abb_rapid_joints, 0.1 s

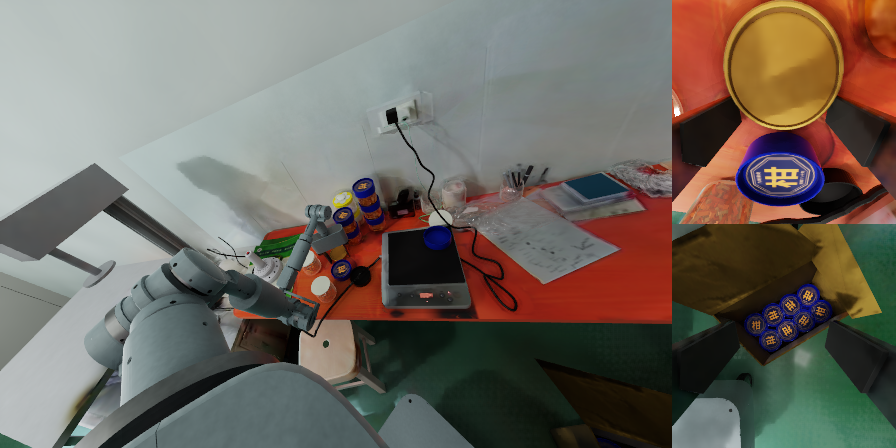R joints 115 -77 -87 -78 18 51 -6, 486 -411 -145, 42 1 -91, -2 -100 -2, 88. L joints -122 -74 70 -93 -15 102 -38, 465 683 17, 0 -1 -100, 84 -54 0, 86. Base. Head 50 54. Camera 247 37 798, 30 69 -66, 68 -64 -36
T_ROB_R: MoveAbsJ [115.0,-76.8,-86.7,-77.5,17.8,50.5,-6.3], vmax, fine, tool0;
T_ROB_R: g_MoveTo 87.9;
T_ROB_L: MoveAbsJ [-121.8,-73.5,69.5,-93.4,-15.0,102.1,-38.5], vmax, fine, tool0;
T_ROB_L: g_MoveTo 85.9;
Set_base [0.0,0.0,0.0];
Set_head [50.0,54.1];

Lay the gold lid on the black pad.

T_ROB_R: g_MoveTo 86.9;
T_ROB_L: MoveAbsJ [-122.1,-73.3,69.4,-94.8,-15.4,104.5,-38.5], vmax, fine, tool0;
T_ROB_L: g_MoveTo 83.3;
Set_head [49.9,54.0];
